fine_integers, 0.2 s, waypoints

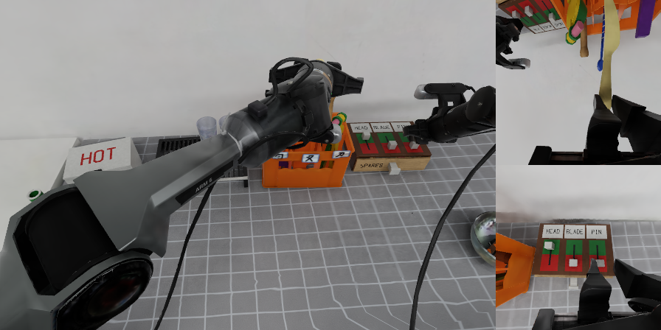R 522 -358 100, 57 0 -82, 0 -100 0, 34. L 483 -81 302, 91 -26 -32, 28 96 1, 21. Camera 11 35 589, 66 2 -75, 0 -100 -3
52217,-35796,9959,-29929,46,-9415,3381,48280,-8052,30160,2778,18796,-1793,2067

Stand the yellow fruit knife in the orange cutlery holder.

52150,-35806,9907,-29898,41,-9415,3370,48409,-7974,25170,2759,18825,-1915,0
